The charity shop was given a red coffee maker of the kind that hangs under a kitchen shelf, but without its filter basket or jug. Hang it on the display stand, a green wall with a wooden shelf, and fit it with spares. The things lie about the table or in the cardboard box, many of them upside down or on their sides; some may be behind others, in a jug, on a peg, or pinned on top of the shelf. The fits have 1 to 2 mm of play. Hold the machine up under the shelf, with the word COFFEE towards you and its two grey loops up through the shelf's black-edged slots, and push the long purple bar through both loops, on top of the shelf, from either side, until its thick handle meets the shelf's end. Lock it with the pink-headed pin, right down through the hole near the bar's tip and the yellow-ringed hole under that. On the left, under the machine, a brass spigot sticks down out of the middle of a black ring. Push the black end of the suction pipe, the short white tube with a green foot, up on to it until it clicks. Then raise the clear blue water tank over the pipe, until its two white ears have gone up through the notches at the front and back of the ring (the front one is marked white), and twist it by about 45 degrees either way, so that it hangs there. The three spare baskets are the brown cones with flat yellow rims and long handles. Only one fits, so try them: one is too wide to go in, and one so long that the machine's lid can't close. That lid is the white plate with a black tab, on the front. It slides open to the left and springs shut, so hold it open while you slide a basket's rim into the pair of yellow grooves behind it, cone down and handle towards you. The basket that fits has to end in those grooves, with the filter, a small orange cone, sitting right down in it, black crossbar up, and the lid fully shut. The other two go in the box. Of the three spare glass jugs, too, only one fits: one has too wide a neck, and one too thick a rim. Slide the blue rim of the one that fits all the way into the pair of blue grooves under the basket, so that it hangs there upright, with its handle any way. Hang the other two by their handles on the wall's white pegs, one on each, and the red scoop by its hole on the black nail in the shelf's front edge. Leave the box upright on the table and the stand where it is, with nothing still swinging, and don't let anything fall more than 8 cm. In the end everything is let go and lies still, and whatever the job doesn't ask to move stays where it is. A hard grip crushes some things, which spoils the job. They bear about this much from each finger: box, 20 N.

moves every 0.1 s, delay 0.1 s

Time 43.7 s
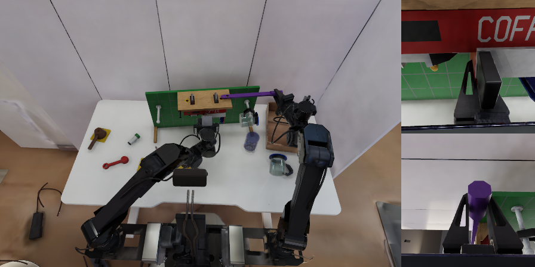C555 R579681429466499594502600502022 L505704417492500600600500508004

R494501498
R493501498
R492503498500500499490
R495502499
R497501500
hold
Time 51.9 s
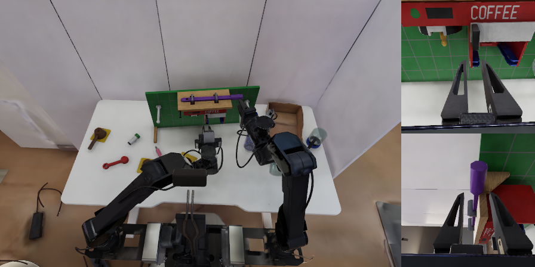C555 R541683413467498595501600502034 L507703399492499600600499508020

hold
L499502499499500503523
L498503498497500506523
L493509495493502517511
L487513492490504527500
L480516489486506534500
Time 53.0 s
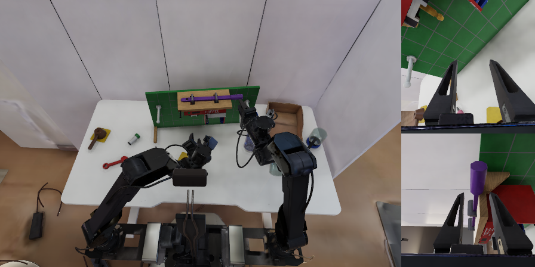C555 R541683413467498595501600502034 L494715393498530595560577477042

L466504512481513534500
L462507509479514533500
L454515497476514531500
L449522487474513530500
L447526476472515529500
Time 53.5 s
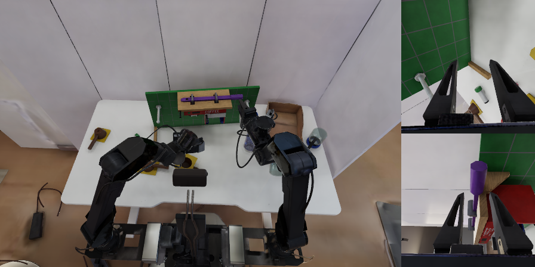C555 R541683413467498595501600502034 L475721394494563578494577437042

L448528470470516527500
L453524470470518524500
L460520473469521522500
L475510490472525516500
L489502507475528510500
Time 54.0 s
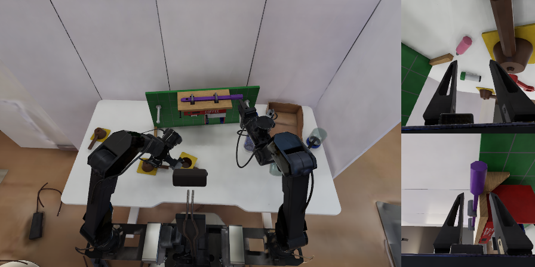C555 R541683413467498595501600502034 L453733380480589541439521424042

L498497520483524504500
L502495525488520501500
L503495520494512499500
L502497513497505499500
L501500504498503500500
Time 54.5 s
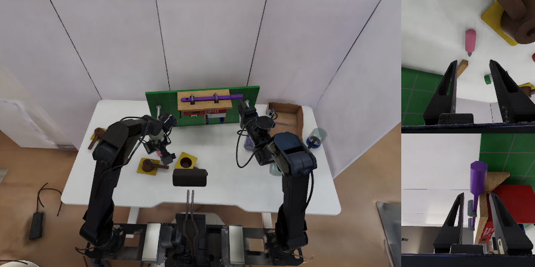C555 R541683413467498595501600502034 L452731387486596525414500449042

L501502502
L500502501
hold
hold
hold
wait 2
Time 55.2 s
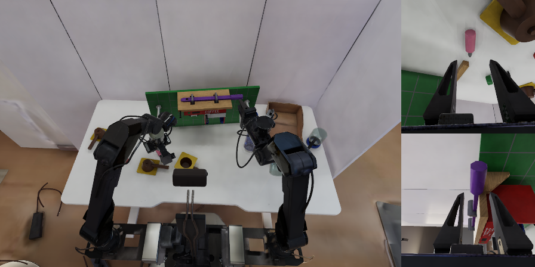C555 R541683413467498595501600502034 L452731388486596524413499451042

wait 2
L500503501
L499507501
L498517503
L497525503
L496527502
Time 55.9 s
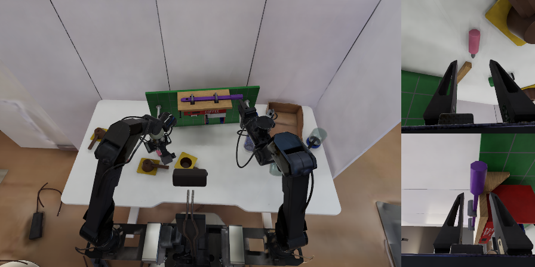C555 R541683413467498595501600502034 L452735390487596525413501451042

L496524502
L496520503
L496519503
L497515501
L498511500
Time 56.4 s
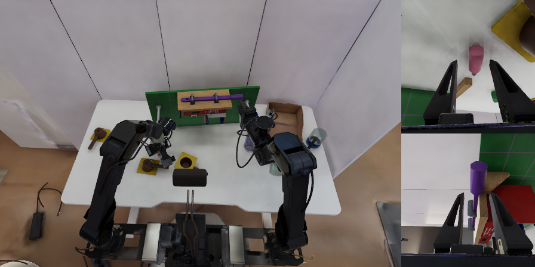C555 R541683413467498595501600502034 L451745392486596524413500450042

L499505500499500500460
L499502499500500500460
L499501499500500500473
L500500499500500500485
L500500499500500500485
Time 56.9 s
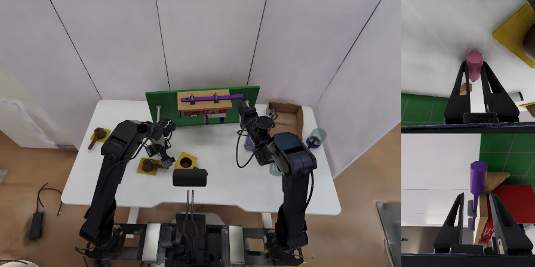C555 R541683413467498595501600502034 L450747392487596524413500450017

L500500499500500500485
L500495500
L500489500
L500481500
L501474502
L502477503
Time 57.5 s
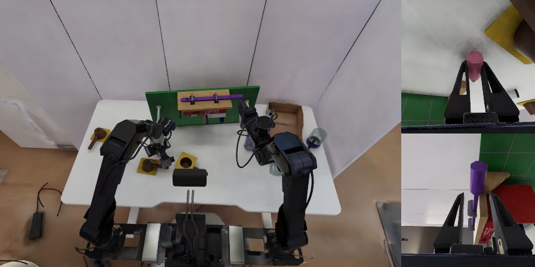C555 R541683413467498595501600502034 L450744391485596522413498450016

L502484503
L501493501
L501497501
L501498501
L501498501
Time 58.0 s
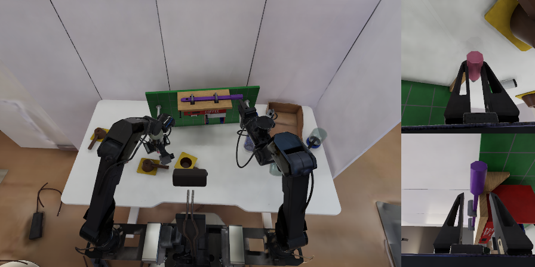C555 R541683413467498595501600502034 L450739391486596523413499450016

L501498501
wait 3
L502494501502498498490
L504489501503496497490
L509469503507489491490
L514453504511482485490
L519435506514478479490
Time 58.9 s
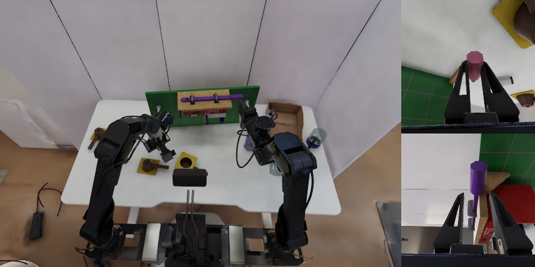C555 R541683413467498595501600502034 L452732392491596527420509441016

L521427506515475475490
L522427508515473470490
L524429510514473467490
L525435515512474465490
L526441518510475463490
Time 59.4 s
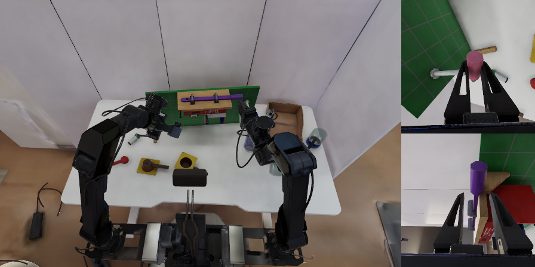C555 R541683413467498595501600502034 L463698396519584550473554420016

L526447521507477462490
L526450523505479461490
L526456525503482459490
L526463526501485458490
L524479527497487459490
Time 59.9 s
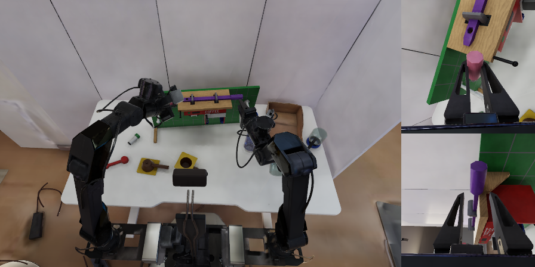C555 R541683413467498595501600502034 L477672407546555570547552428016

L522492528494490460490
L516510525492494468490
L512516521493496474490
L506513513495497484490
L502510507497499492490
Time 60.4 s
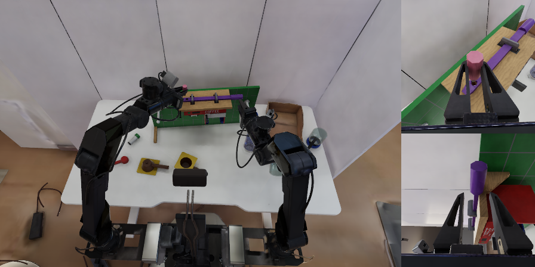C555 R541683413467498595501600502034 L487668418562527574575507434016

L500505503498500496490
L499502502
L499502502
L499501501
L500503501
L500505501
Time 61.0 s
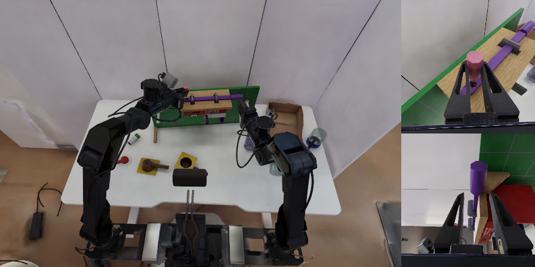C555 R541683413467498595501600502034 L487669419563526573575503434016

L500508501498499499490
L501511500
L501513500
L501516500
L501517500
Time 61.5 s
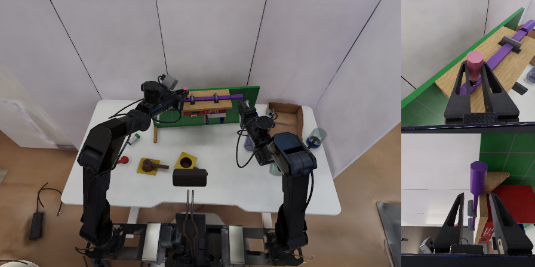C555 R541683413467498595501600502034 L487672419563525573575501434016

L501516500
L500513501
L500512500
L500509500
L500508500
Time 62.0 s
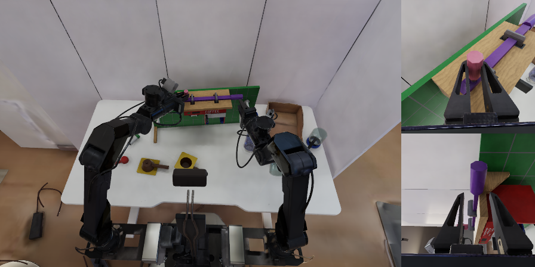C555 R541683413467498595501600502034 L487676420564524573575502434016

L500506500
L501504500
L501504500
L500503500
hold
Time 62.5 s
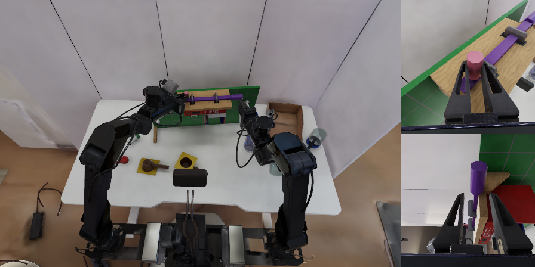C555 R541683413467498595501600502034 L487677420563525573575501434016

hold
hold
L500501500500500500514
L500501500500500500514
L500500500500500500511
hold
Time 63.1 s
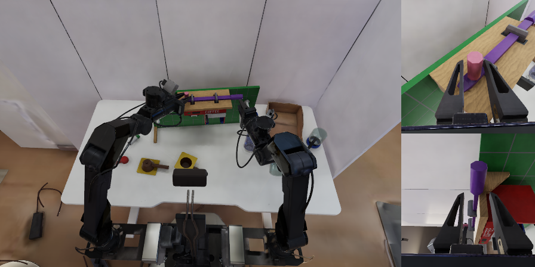C555 R541683413467498595501600502034 L487678420563526573575501434028

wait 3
L498498498
L495496495
L491495489
L487491485
L483489483
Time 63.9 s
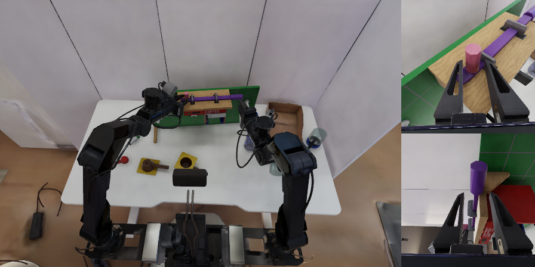C555 R541683413467498595501600502034 L485678417563528573576500435029

L482489481
L487492486
L492494491
L496496496
L498499498
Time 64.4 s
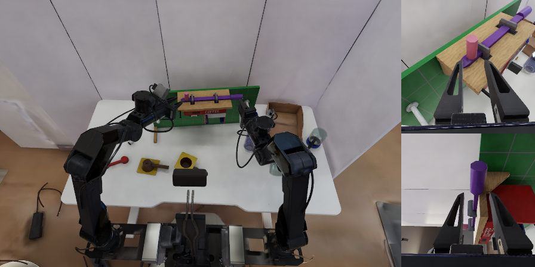C555 R541683413467498595501600502034 L480675411563527573576500435029

L498499499
L499498499
L499497500
L499497500
L499498500
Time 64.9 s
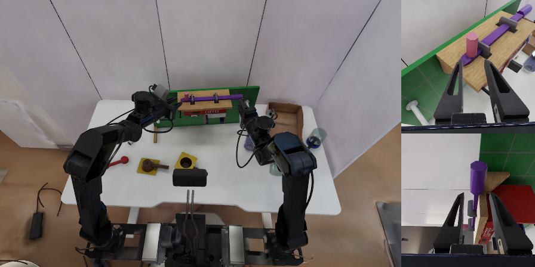C555 R541683413467498595501600502034 L480675411563527573576500435029

hold
hold
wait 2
L498502501498499499516
L496504503494497497516
L489509506483491491508
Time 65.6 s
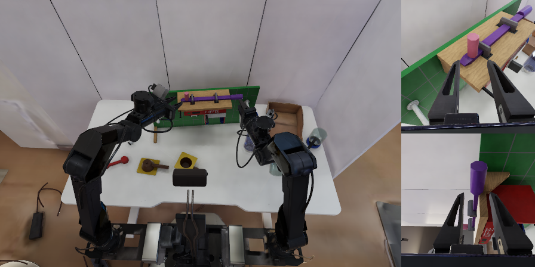C555 R541683413467498595501600502034 L479676411562528573577497436044

L482513509474485486500
L475516510469480484500
L472518510466477482500
L470521509466474482500
L469524509467472483500
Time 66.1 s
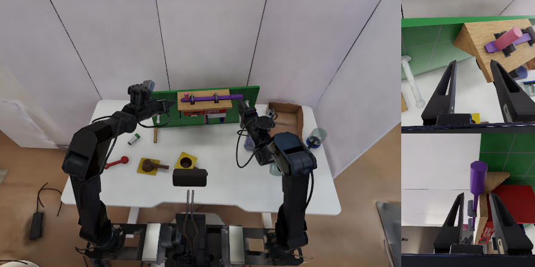C555 R541683413467498595501600502034 L468682414550549571583451475044

L468526506468470483500
L467527506469469484500
L467529504470468485500
L466530503472466486500
L466532501473465487500
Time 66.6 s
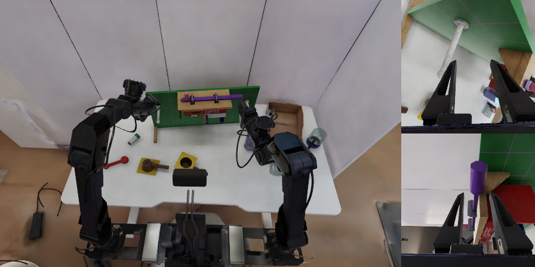C555 R541683413467498595501600502034 L452694415533574559556435551044

L466533499473464488500
L466534498474462489500
L465535498475461491500
L466537496476460493500
L466538496477460494500
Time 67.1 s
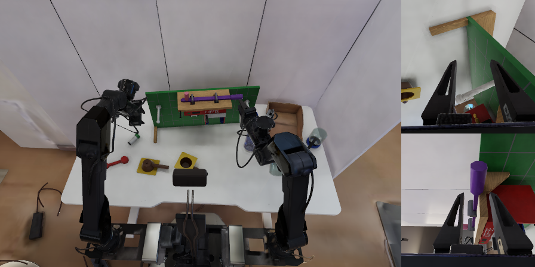C555 R541683413467498595501600502034 L436710413517592536491465593044

L468539494478460495500
L467540494479460497500
L473536494483467499500
L478531494486473500500
L487520495491483500500
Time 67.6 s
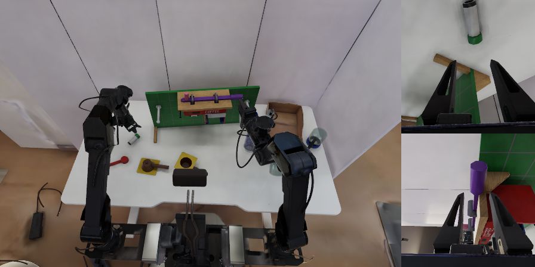C555 R541683413467498595501600502034 L421727410508599510431498573044

L492511498496491501500
L497505499498496501500
L499502500
hold
L499504499
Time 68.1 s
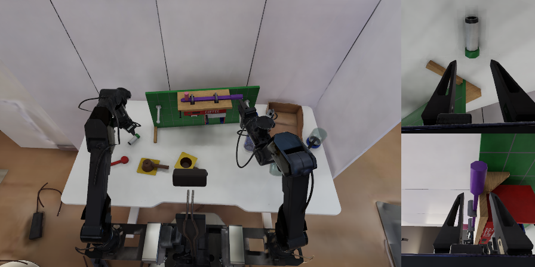C555 R541683413467498595501600502034 L418730409507600506424501564044

L499503499
L499502499
hold
hold
hold
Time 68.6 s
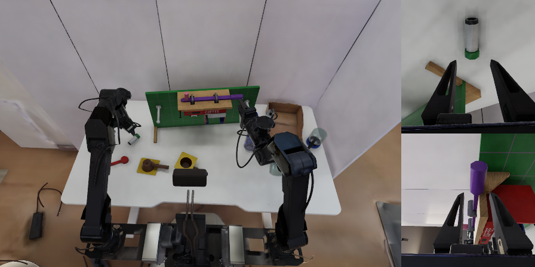C555 R541683413467498595501600502034 L418730409507600506423501564044

L499500498
L497499497500499501500
L493498492500498501500
L491495488500498502500
L491495489
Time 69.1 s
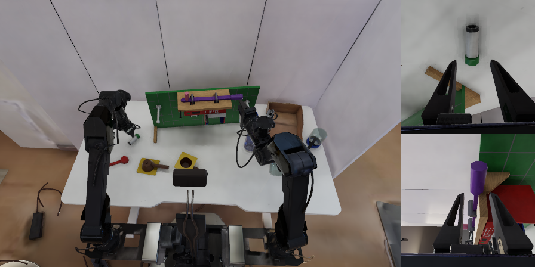C555 R541683413467498595501600502034 L416732407505600504422501563044

L495496493
L498498497
L499498499
L500498500
L500498501
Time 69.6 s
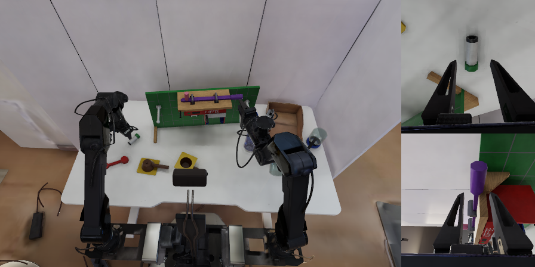C555 R541683413467498595501600502034 L414731404504600503421501561044

L500497501
L500498501
hold
L500502500
L501505501501500499500
L501515502502501499500
L501524502502501498500
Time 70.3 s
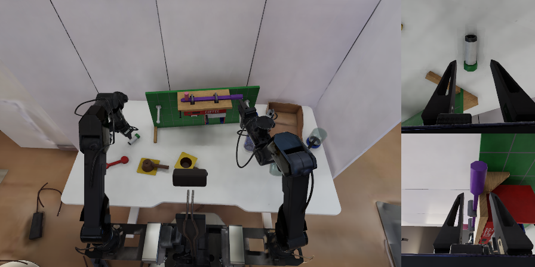C555 R541683413467498595501600502034 L414733406504600507421499561044

L502527499
L502525498
L503522499
L503522499
L503518499
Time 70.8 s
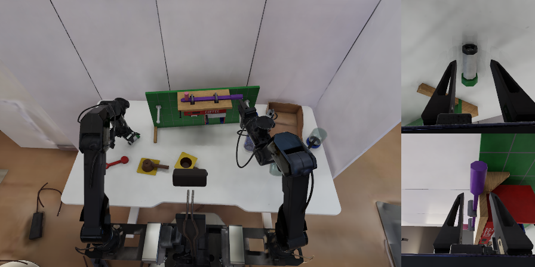C555 R541683413467498595501600502034 L414742406505600508421499561044

L502513499
L502507500499501500460
L502504499499501499460
L502503499500501499471
L502502499500501500482
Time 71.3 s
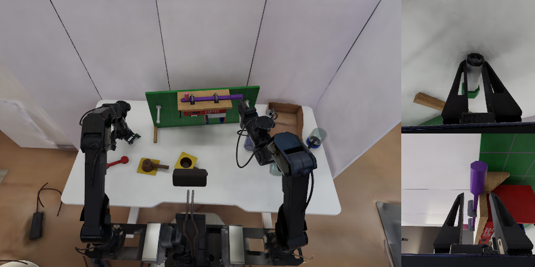C555 R541683413467498595501600502034 L414746406505600508421500561020

L502502499500501500481
L502502499499501500481
L502496500
L502492500
L501482501
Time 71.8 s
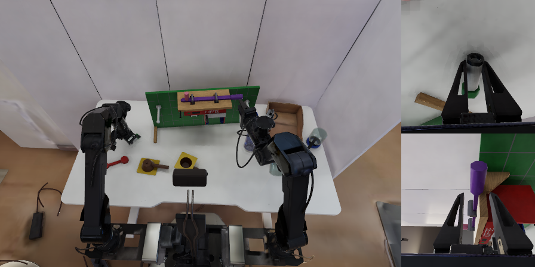C555 R541683413467498595501600502034 L414746406505600506421500562020

L501475502
L501479502
L501484503
L501492502
L501496501
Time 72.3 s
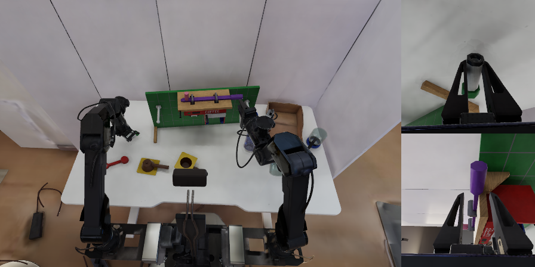C555 R541683413467498595501600502034 L415739406505600505421501562020

L501497501
L501498501
L501498501
L501498501
hold
hold
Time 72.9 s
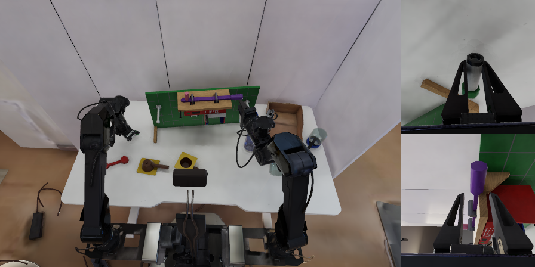C555 R541683413467498595501600502034 L415738406505600506421501562020

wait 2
L503499500502503500490
L506498500503506501490
L518494499507516504490
L530491499510525506490
L542488494513533509490
L545487491515537512490
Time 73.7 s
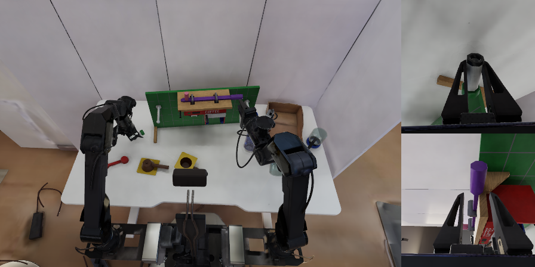C555 R541683413467498595501600502034 L425735407502598520449484584020

L543489484515537514490
L539491481516536516490
L532494476517534519490
L528495474518532521490
L524495475518530524490
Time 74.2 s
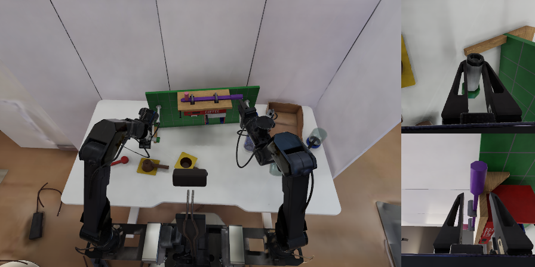C555 R541683413467498595501600502034 L442731400494588547512454588020

L523494478518529525490
L527492485519527526490
L531490491520525527490
L543486502520524527490
L552484511521522527490
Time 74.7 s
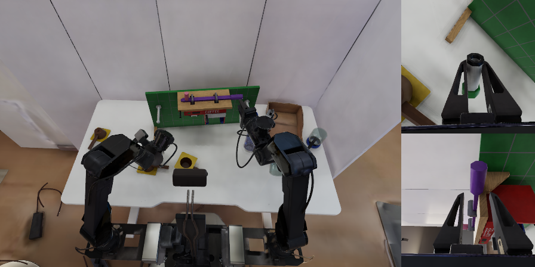C555 R541683413467498595501600502034 L455724395489559580574451547020

L559485520521518524490
L562485526521514521490
L557486533521509518490
L552489537520505515490
L538493534517501511490
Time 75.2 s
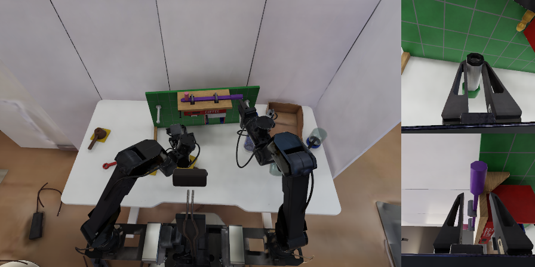C555 R541683413467498595501600502034 L483713407495521598598480509019

L527495529515498508490
L515498519510498504490
L507501511506498501490
L501502505
L500500502
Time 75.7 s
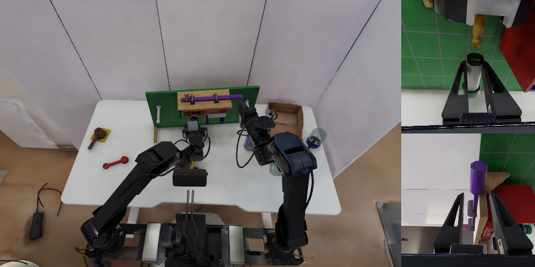C555 R541683413467498595501600502034 L493712417492502600599491508019

L498500501
hold
hold
hold
hold
hold
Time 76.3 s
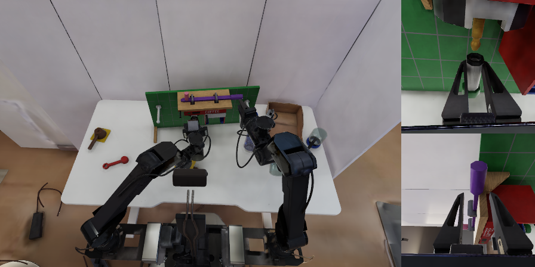C555 R541683413467498595501600502034 L494712418492501600599490508019

hold
L500497500
L499494500
L499493500499500501490
L498490500
L499489500
L499489500
L499490501
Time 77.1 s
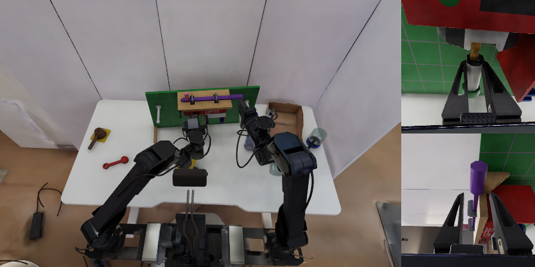C555 R541683413467498595501600502034 L493708417492501600599490508019

L499489501
L499488500
L499489500
L500490500
L500489500
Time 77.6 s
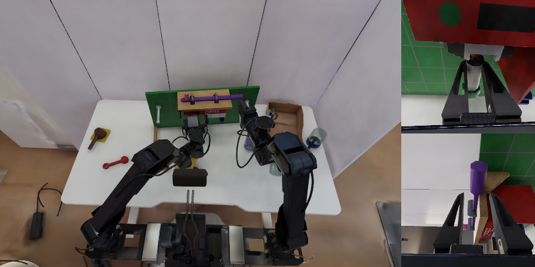C555 R541683413467498595501600502034 L493706417491503600599492509019

L500490501
L500490501
L500490501
L500490501
L500490500
L500490501
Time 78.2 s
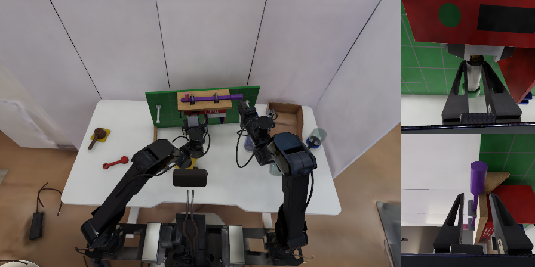C555 R541683413467498595501600502034 L493706417491503600599493509019

L500492501
L499497500
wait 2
L500501500
L500503500
L500505500
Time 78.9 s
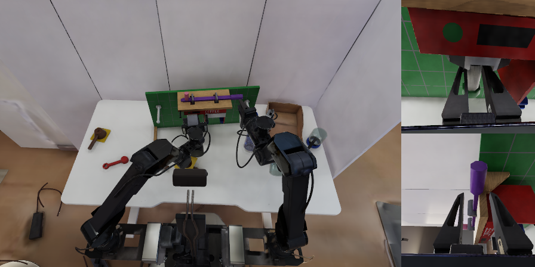C555 R541683413467498595501600502034 L493704417491502600599491509019

L500506500
L500506500500500501514
L500506500499500501514
L500506500499500502511
L500508500
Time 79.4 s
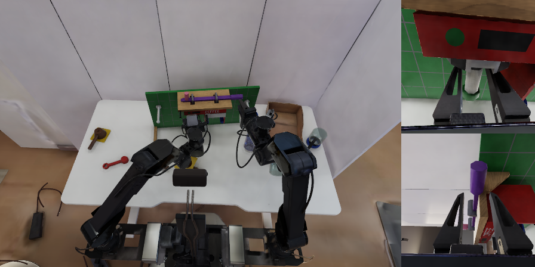C555 R541683413467498595501600502034 L493703417491500600599490509031

L500508500
L500509500498500502500
L500507500
L501504496
L501501493
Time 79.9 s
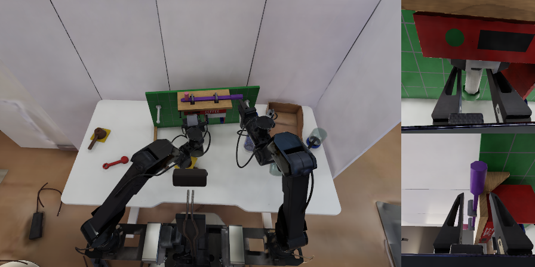C555 R541683413467498595501600502034 L493703417491500600599490509032

L503499485
L504500479
L506498474
L505499472
L504499479
